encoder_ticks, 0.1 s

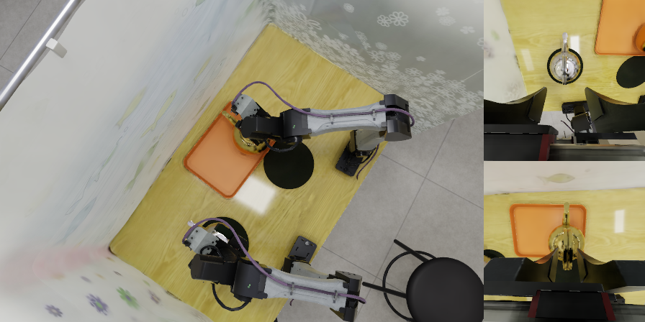R joints 31 88 71 -41 23 30, 340 -86 160, 62 -8 -78, -12 -99 1, 41. L joints 18 69 73 -68 12 22, 240 285 222, 48 -6 -87, -11 -99 1, 86. Camera 239 169 1315, 7 -13 -99, -87 -49 0
2397,3053,2859,1587,2307,2395,41,2255,2832,2882,1279,2185,2294,86

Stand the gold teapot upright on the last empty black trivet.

2397,3053,2859,1587,2307,2395,39,2255,2832,2882,1279,2185,2294,87
